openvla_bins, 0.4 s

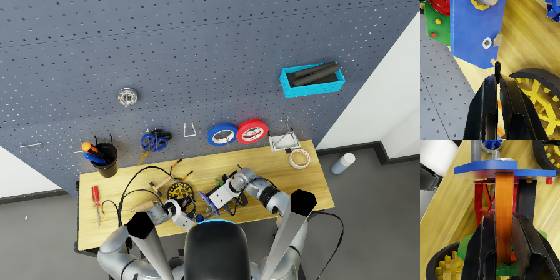R 42 202 1044, -39 51 77, -62 -76 19, 13. L -68 215 1070, 59 -14 79, -48 73 49, 4. Camera 1128, 1 -43 -90

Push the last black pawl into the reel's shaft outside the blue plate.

128 128 128 127 128 128 0 141 121 131 142 141 127 0
